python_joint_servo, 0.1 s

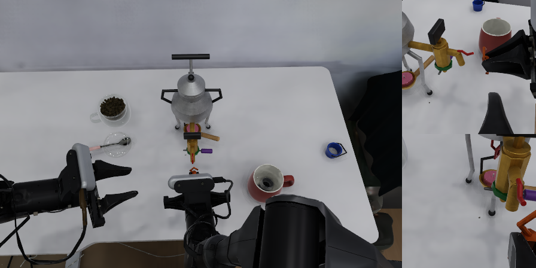R joints 74 131 -52 81 -59 -18, 268 0 159, 87 6 -48, 7 -100 0, 10. L joints 7 96 -17 84 -62 -15, 222 133 260, 28 -86 -42, -95 -31 0, 43. Camera -1 0 850, 49 -2 -87, -4 -100 1
right.servo_j([1.295, 2.294, -0.912, 1.418, -1.022, -0.315])
right.gripper.move(0.010)
left.servo_j([0.121, 1.678, -0.298, 1.467, -1.086, -0.254])
left.gripper.move(0.043)

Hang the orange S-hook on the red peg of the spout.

right.servo_j([1.277, 2.296, -0.931, 1.404, -1.027, -0.332])
right.gripper.move(0.000)
